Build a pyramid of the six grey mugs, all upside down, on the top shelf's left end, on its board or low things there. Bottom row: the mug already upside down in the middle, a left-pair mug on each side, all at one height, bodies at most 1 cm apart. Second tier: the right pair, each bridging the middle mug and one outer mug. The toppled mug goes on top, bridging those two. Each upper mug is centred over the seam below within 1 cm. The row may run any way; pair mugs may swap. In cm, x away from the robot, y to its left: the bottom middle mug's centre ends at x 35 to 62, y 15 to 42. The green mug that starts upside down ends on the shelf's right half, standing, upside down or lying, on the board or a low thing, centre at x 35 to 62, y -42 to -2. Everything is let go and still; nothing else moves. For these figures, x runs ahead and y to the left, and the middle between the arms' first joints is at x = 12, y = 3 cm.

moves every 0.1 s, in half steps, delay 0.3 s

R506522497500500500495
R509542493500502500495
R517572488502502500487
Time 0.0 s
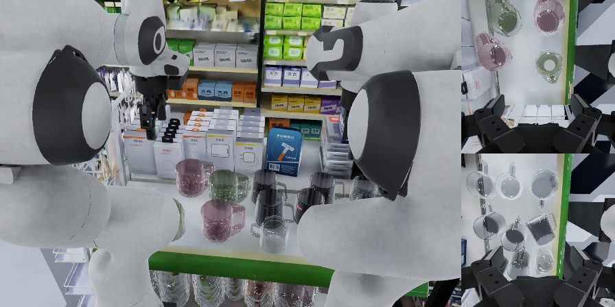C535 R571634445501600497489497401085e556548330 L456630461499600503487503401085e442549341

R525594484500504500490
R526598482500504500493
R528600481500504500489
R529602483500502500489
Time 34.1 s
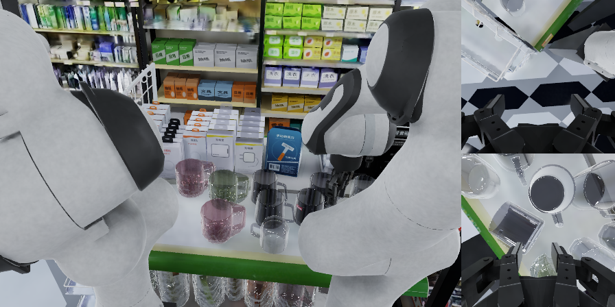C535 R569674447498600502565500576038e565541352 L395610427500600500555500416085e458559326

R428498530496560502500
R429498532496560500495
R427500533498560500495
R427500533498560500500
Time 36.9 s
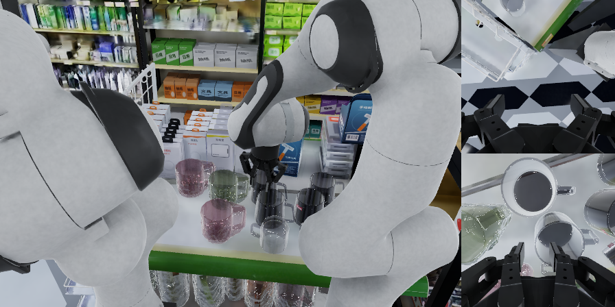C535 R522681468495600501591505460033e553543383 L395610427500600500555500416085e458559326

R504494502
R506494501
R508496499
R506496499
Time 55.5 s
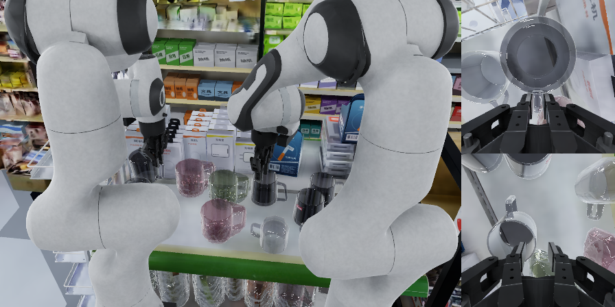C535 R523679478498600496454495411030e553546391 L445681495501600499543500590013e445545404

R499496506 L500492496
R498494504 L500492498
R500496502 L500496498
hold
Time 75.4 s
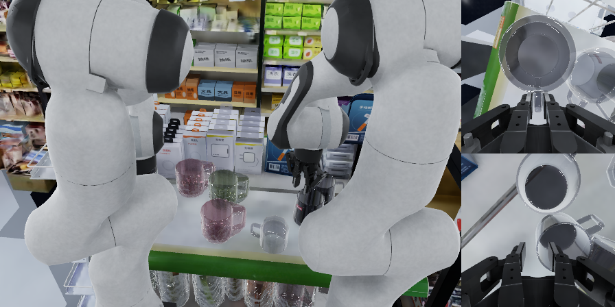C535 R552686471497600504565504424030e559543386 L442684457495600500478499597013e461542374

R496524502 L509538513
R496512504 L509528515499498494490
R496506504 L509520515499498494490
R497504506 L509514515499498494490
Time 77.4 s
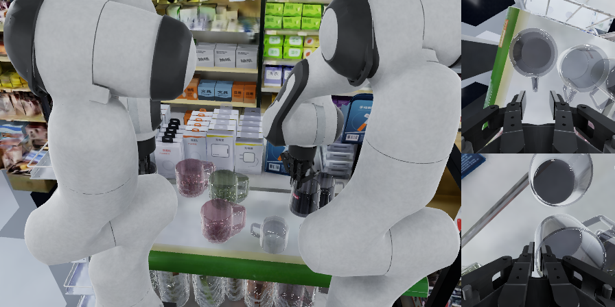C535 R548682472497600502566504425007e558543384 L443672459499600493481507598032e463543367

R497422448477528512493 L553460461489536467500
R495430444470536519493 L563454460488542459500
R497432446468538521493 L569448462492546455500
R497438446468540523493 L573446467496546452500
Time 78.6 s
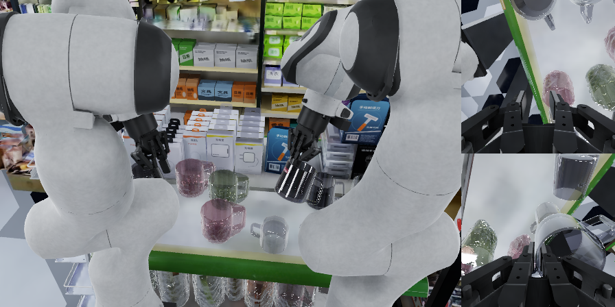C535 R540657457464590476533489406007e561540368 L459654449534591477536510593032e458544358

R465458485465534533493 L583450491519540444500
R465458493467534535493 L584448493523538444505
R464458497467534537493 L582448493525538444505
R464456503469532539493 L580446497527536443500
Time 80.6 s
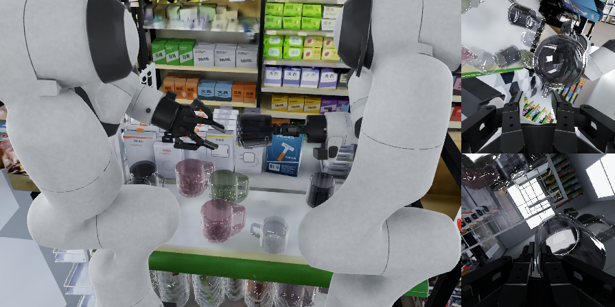C535 R521639476400505507492449414007e566547395 L495633458591539485542414529037e445541368

R517460513502504522493 L534454503527510469500
R517462509502502520493 L532452503528508471500
R517462507502502518493 L532452503529508469500
R516462505504502518493 L530454501528508471500
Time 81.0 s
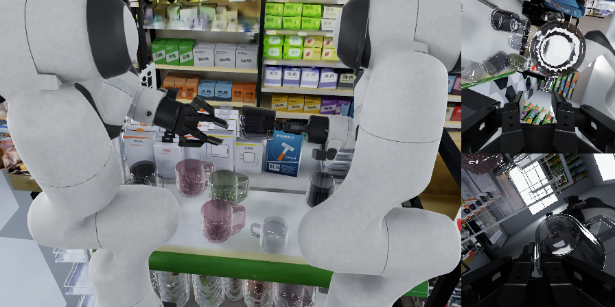C535 R523637481401495514491448415007e567549399 L497631460594532487534408518037e444541371

R512464499503500514493 L530454501526506472500
R510466495503498512493 L528454502526506474500
R507466491503496510493 L526456500522506476500
R507464491503496510493 L524460496516506480500
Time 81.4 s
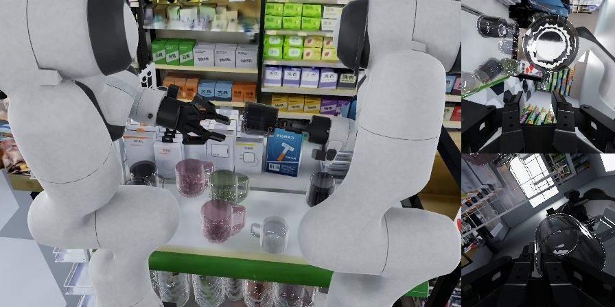C535 R525636484402490517491448415007e568550401 L498629461596527488528404509037e444540373

R507464489503496510493 L524462494513506483500
R507466489501496510493 L521462492511506483500
R507472491501498508493 L521462490511506483500
R505480493 L521462490511506485500
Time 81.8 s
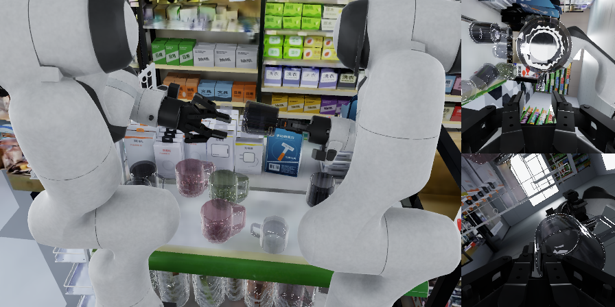C535 R525636484402489517491448415007e568550402 L499628463597523490524403503037e444540374

R502488496 L517470492509504487500
R498492496 L512478495505502493500
R498494496 L506488495
R498496496 L502494496
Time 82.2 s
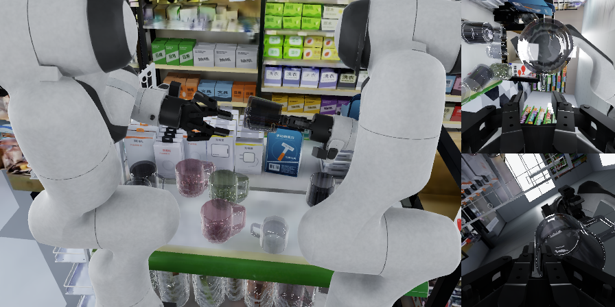C535 R526633483402485516494449414007e569550402 L501626462597519488519402500037e443540375

R498496496 L500496496
R498498496 L500496496
R498500496 L500498496
R498502496
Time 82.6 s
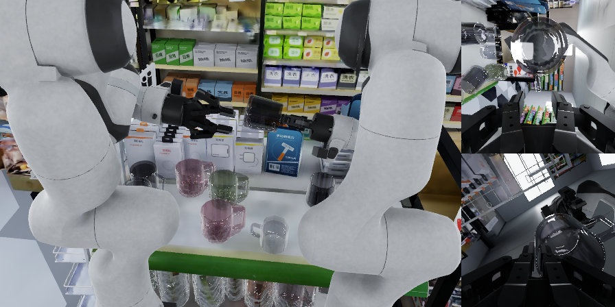C535 R526632483402485516494449414007e569550401 L502624462598517488517401498037e443540375

R498504496 L500502496
R498506496 L500504496
R498504496 L500504496
R498504498 L500504496
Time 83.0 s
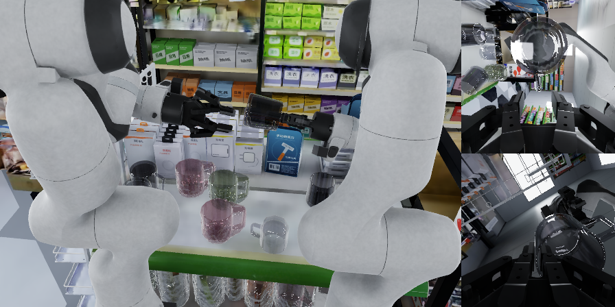C535 R526631483402485516494448415007e569550401 L502623462598517488517401497037e443540374

hold
hold
hold
hold
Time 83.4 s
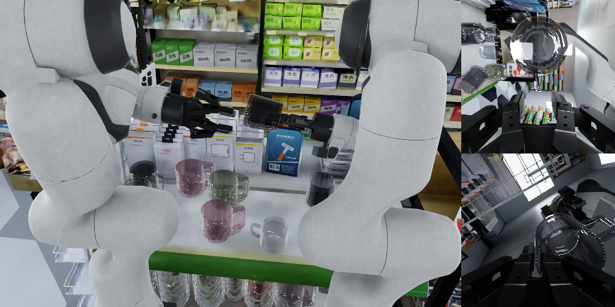C535 R526632483403484516494448415007e569550401 L502623461598517488517401498037e443540374

L498500504
L498502504
L498502504
L498502504
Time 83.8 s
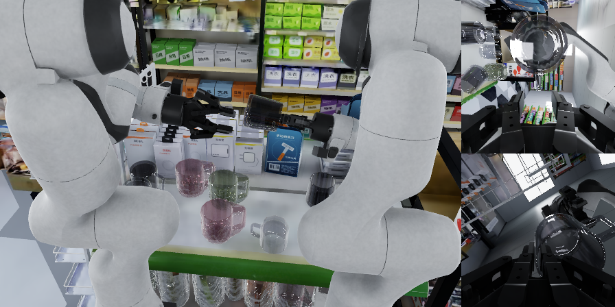C535 R526632483402485516494448415007e569550401 L502623461598517488517401498037e443540373

L498502504
hold
hold
hold
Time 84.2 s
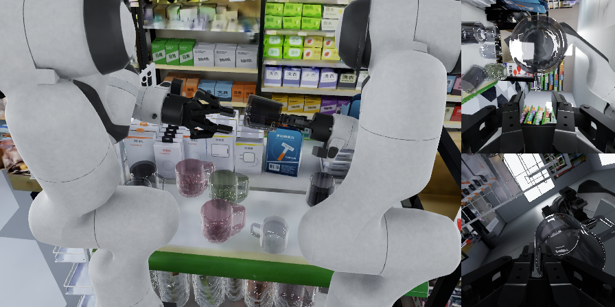C535 R526632483402485516494448415007e569550401 L502623461598517488517401498037e443540373

L516502501
L532504501502500498500
L548506500
L560510497
L558514499502502498500
L554514501
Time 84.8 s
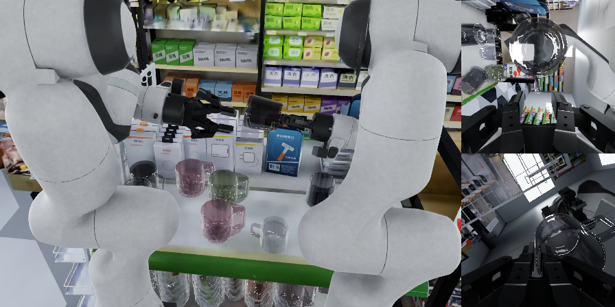C535 R526632483402485516494448415007e569550401 L503623462598517489517401498037e443540373

L543514506
L537514511
L527514510
L519512508
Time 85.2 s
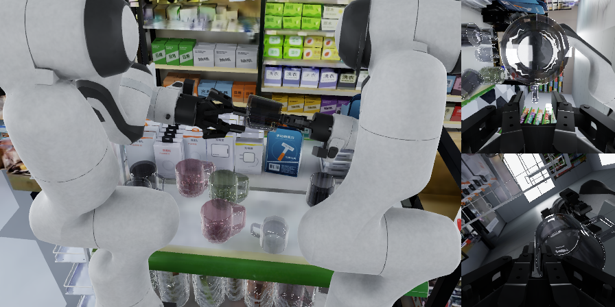C535 R526632483402485516494448415007e569550401 L510624462598517489516401498037e444540374

L515512509
L513510509
L513510509502502498463
L513508507502502498463
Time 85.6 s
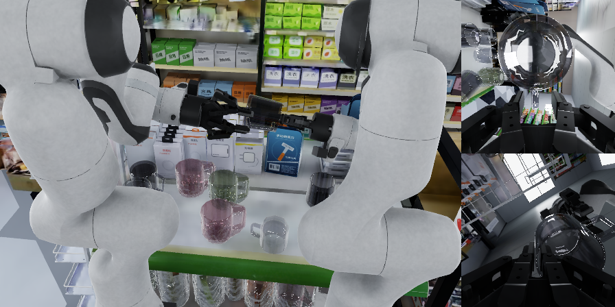C535 R526632483402485516494448415007e569550401 L513624462598516490516401499037e445540374

L513508507504502498466
L510506505504502498475
L507504505502502500483
L504500504502502500487
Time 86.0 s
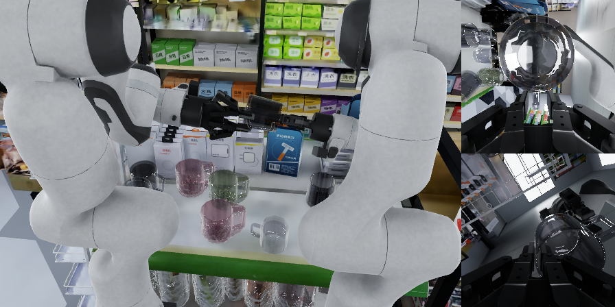C535 R526632483402485516494448415007e569550401 L514625463598516490516401499021e445540375

R498498496500498502523 L504498502502502500487
R496498496500498502523 L502498502502502500487
R496498496500498502521
R500502498500498500513 L500494500
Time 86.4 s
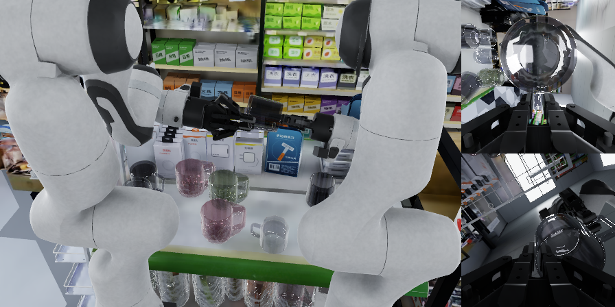C535 R527632483402486517493448415008e569550401 L514626463598516489516401498013e445540377

R524508496 L472488500500500500490
R543512492 L446484501498500500490
R551520481493494491500 L429490496487500509490
R550526474486490483500 L421492489478502518490
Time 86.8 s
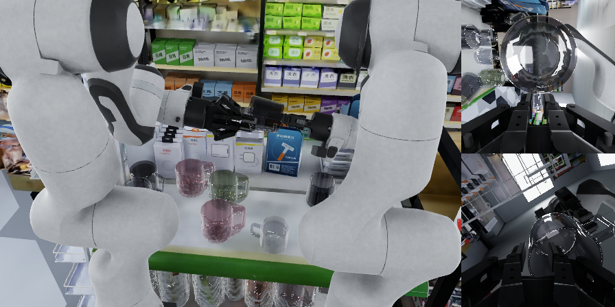C535 R525631483402485515495449414030e569550400 L515627464598516488516401498013e445540379

R533528465482484478500 L428496484466500527490
R519526462477482472500 L438498481461498534490
R509526463477482466500 L446500477459496538490
R503526464476482460500 L452504474457496540490
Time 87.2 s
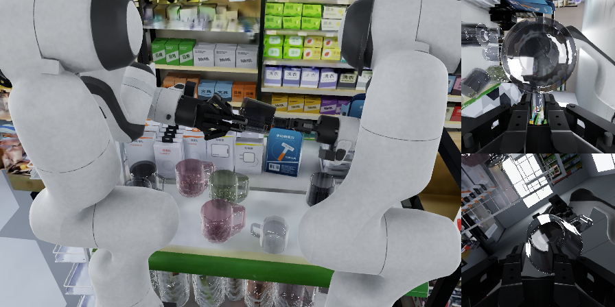C535 R530634479401490511496446416030e570549400 L508628464597521486522402501013e445540378

R503526464478482458500 L452506476460492544490
R505528461478484456500 L450510478460490546490
R511530461480486456500 L444510483462488548490
R515532461480486454500 L440512485464486547490
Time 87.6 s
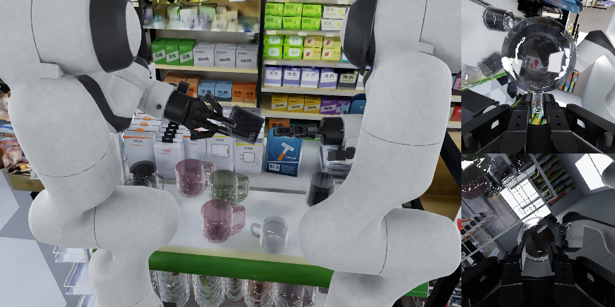C535 R531638471400505500497439421030e569547396 L501630463592534481538409519013e445540376

R521532462482488453500 L437512490466484549490
R525534464484488453500 L435514492468480551490
R529534469488490453500 L433514494470478551490
R532534471488490453500 L431514496472476551490
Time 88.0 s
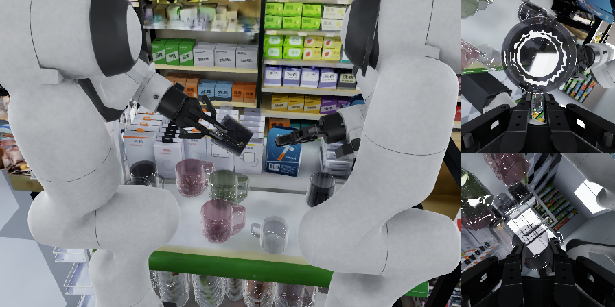C535 R532642465404526488491433426030e568545389 L495633462584550476555424535013e445540373

R536534477492490451500 L428514498474474550490
R540534480494492450500 L426516503477472552490
R545534486496492450500 L422516507479470552490
R547534490498492450500 L422516509483468554490
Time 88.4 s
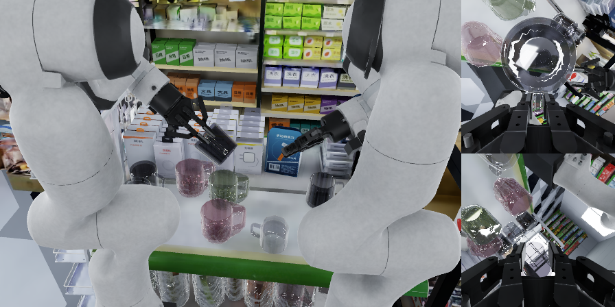C535 R536647459413545478482432429030e566543384 L487636462572564474567444549013e447541372

R550534496500494450500 L421516513485466554490
R552536501504494449500 L419516515487464553490
R553536509506494451500 L419516519490462551490
R553536513508494451500 L418518523492462551490
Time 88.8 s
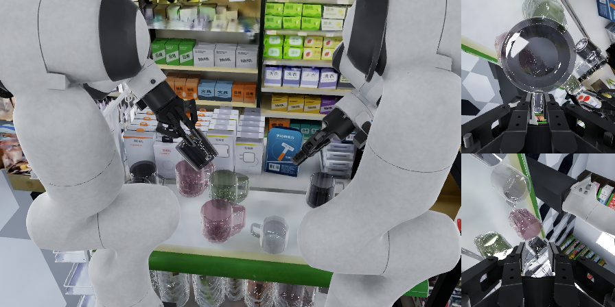C535 R543651457428564472471436429030e565542379 L478640464558577474572466561013e448541371

R554534521512494453500 L416518526496460551490
R553536527514494453500 L416518529498458550490
R549536534518494454500 L417518533502456550490
R548536538520494456500 L417520537504456550490
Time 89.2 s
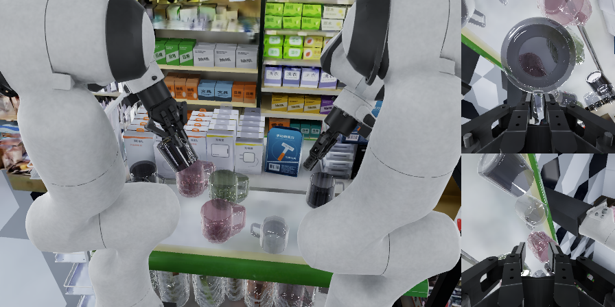C535 R552656457448580470461446425030e564541377 L468643468542588478567486572013e450541371

R542538544522494458500 L419522539508456547490
R536538549527494460500 L421526541510456543490
R533546553529494461500 L425538541512456541490
R527552556529494463500 L429548536513458537490
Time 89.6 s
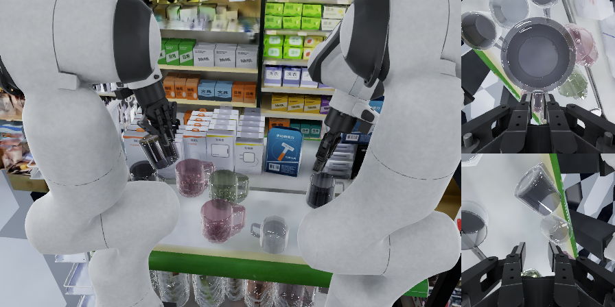C535 R560661462469592476455463419030e563541376 L458646475525596486555498583013e452541372

R518544541520498474500 L444540521510468527490
R511550531514500481500 L457546510508476521490
R508552527511500487500 L462546503506480518490
R508554525511500489500 L464546501505482516490
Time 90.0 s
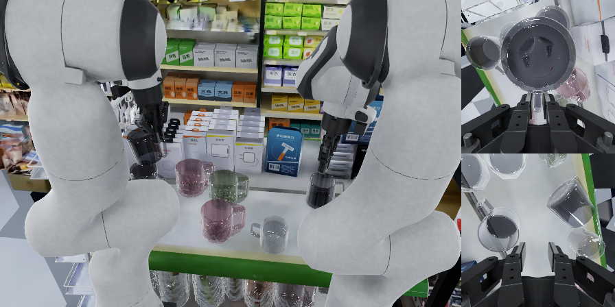C535 R565667470488599488454484412030e562541376 L451650482510599495540501592013e453541375

R506552524509502489500 L466544499505484514490
R506544520507502491500 L468536497505486512490
R503536516503504494500 L469530495503488510490
R501532512 L473524492503490510490
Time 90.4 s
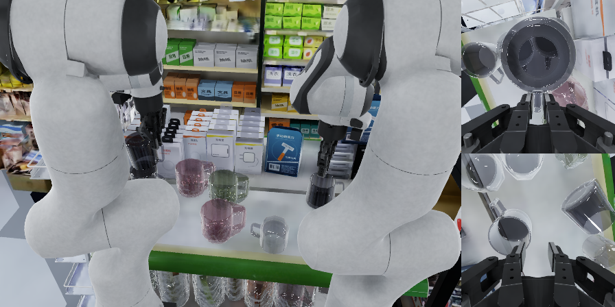C535 R566672473495600494456493411030e562542379 L449657484505600498534500594013e453541379

R501528512 L473522492503492510490
R501528510 L475522492503492508490
R501530510 L475522490503492508490
R501528510 L475520490503492508490
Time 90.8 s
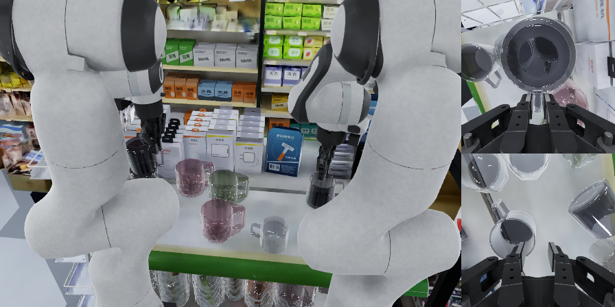C535 R567676474498600496456495410030e562542382 L448661485503600499533500594013e452541382

R499524508 L475514490503492508490
R499518508 L475508490503492508490
R499516508 L475504490503492508490
R499514508 L475502490503492508490
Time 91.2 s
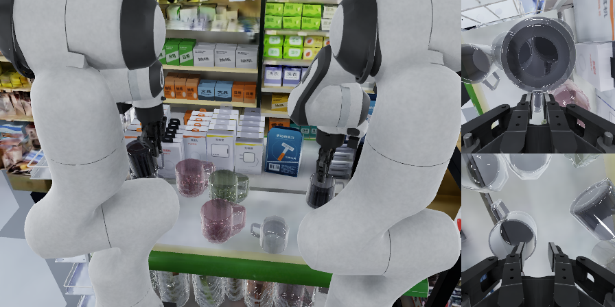C535 R567678474498600496456495410030e562543384 L448664485504600499533500594013e451541383

R499512508 L475502490503492508490
R501512506 L477502490501492508490
R500510504 L485500489501494506490
R500506504 L491496493
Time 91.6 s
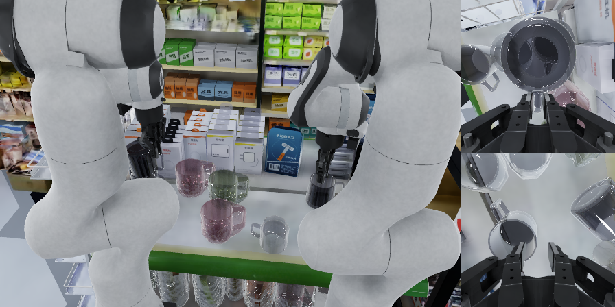C535 R567679474498600496455495411030e562543385 L447664485503600499532500595013e451541384

L498494496
L500492496
R500496502 L500494498
R500496502
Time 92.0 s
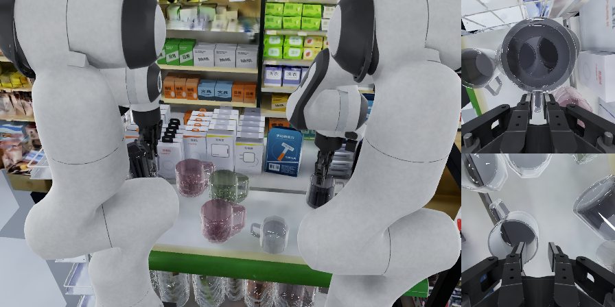C535 R567681475498600496454496411030e562543386 L445665484500600499529501596013e452541384

R500496502
R500496502
R500496502
hold
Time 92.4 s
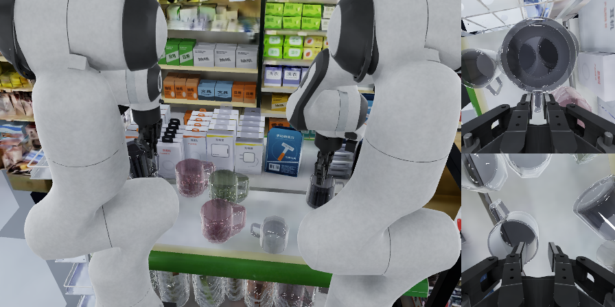C535 R567681475499600496454496411030e562544386 L445664484499600500529500596013e452541382

hold
hold
hold
hold
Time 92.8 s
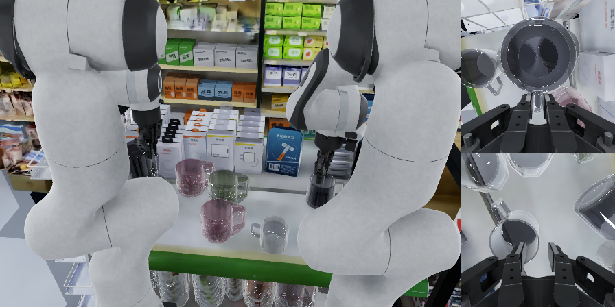C535 R567680475499600497454496411030e562544387 L445664484499600500529500596013e452541382

R500512496 L502506502500500502490
R499526492 L502510502501500506490
R497540492 L502514502503500508490
R497554494 L504518504503500510490
R498560496 L503522506505500510490
R500564496 L503526506505498508490
R500560498 L501528506504498504490
R500554498 L501530506
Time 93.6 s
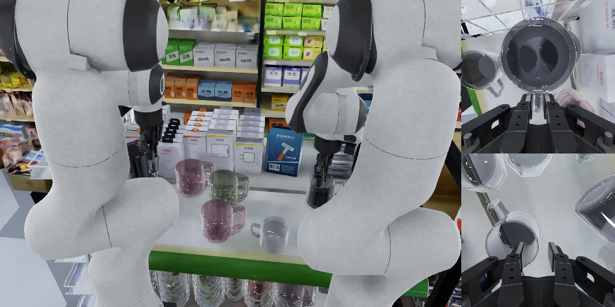C535 R567684475499600496454496411030e562544389 L445665483495600500529501596013e452541382

R498540498 L499524508
R498526500 L499518508
R498514500 L501512510
R498508502 L501508510
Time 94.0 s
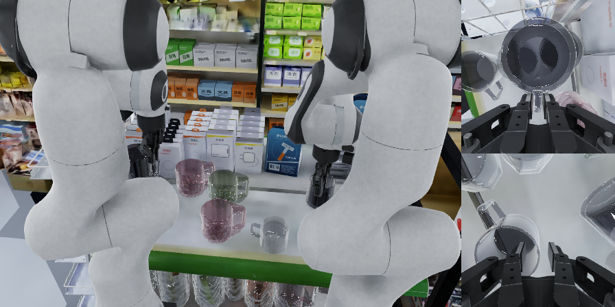C535 R567691474499600495454496411030e562546395 L445668483492600501529501596013e453541383

R498506502502500502470 L501506508502500500519
R498506502502500502470 L501504508502500500519
R498508500502500502474 L501504508500500500519
R498508498502500502483 L502506504500500500512
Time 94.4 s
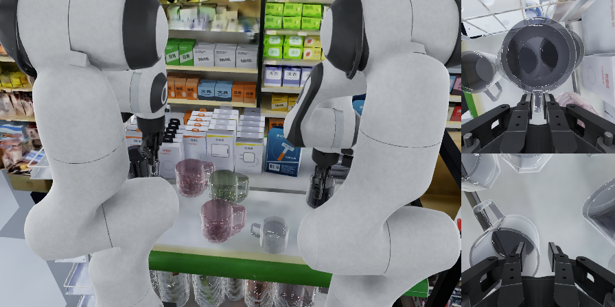C535 R567693474499600495454496411028e562547396 L445669483492600501529501596013e452541384

R500508498500500502492 L508490501
R500508496500498502494 L512472499
R499482494500498502494 L510448499
R501454494500498502494 L508426495
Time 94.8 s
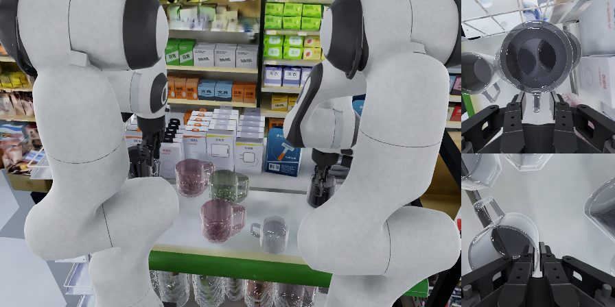C535 R566693475499600496454496411006e562547396 L445669484492600502529500596032e452541384

R501410494 L507394485494500497500
R501366494 L506370479493504495500
R499344492498502502494 L513380469489512487500
R501340488498504502494 L522402458486520481500
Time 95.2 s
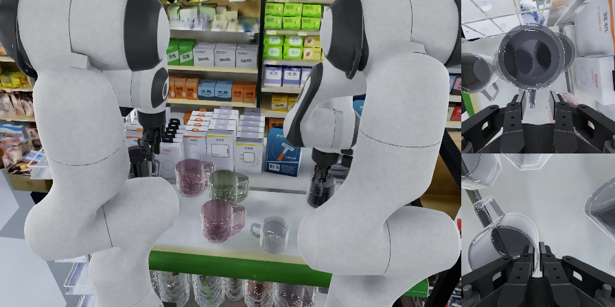C535 R566692475499600497454496411006e562547395 L445664486491600503529500596032e453541382

R502350482496508504494 L532428449484524477500
R504392482496508502494 L530456457486520479500
R499410470489520509494 L538466450484524473500
R492418459481530514494 L545470444481530468500
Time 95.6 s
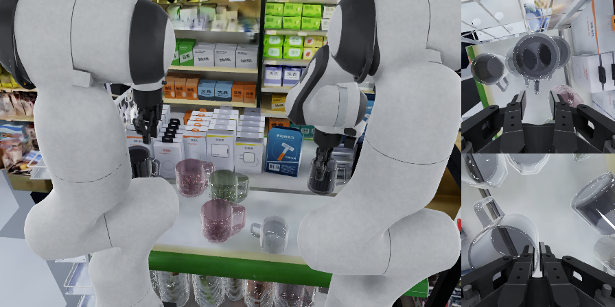C535 R565676475497600496454495411006e562543384 L445649484494600500531502595032e456541373

R484424453476538520494 L555468439481536462500
R482424453474542522494 L561466438482538457500
R478428454474544522494 L565464440484538455500
R476432452472544523494 L569462442488538453500
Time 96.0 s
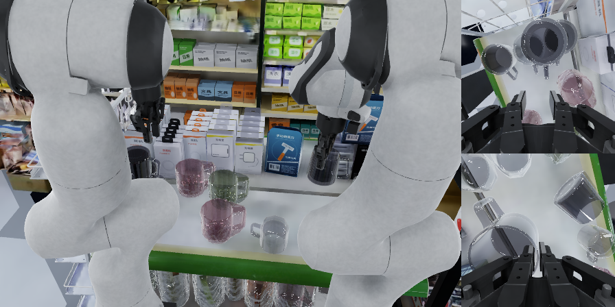C535 R563665471491599491447487416006e562541375 L448646478503600492540506591032e455541370

R472436454472544525494 L571462444492538453500
R468440457470542525494 L573462445494538450500
R464440461470542527494 L574462449498538450500
R461440465470542527494 L574462451499536448500
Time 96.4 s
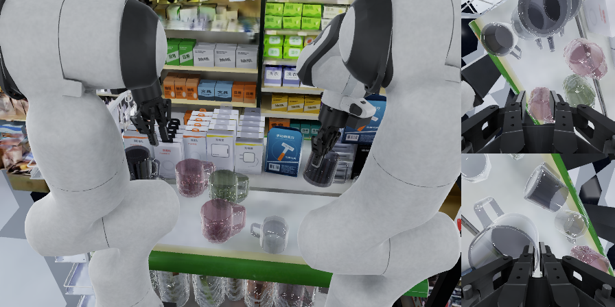C535 R558658465476595482434470431006e562541372 L455643471518597483554504584032e453541369

R457438470470540527494 L574462453503536447500
R457438472470540527494 L574462455505534445500
R456436476468538529494 L575462457507534445500
R454436480469538531494 L575464457509532445500
